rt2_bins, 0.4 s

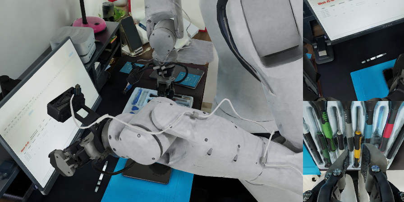R 227 -61 56, 0 0 -100, -3 -100 0, 18. L 353 341 213, 78 -23 -58, -29 -96 -2, 120. Camera 84 735 705, 18 -75 -63, -97 -23 0

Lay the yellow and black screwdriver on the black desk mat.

0 126 127 126 128 128 128 220 128 128 128 128 128 128 0
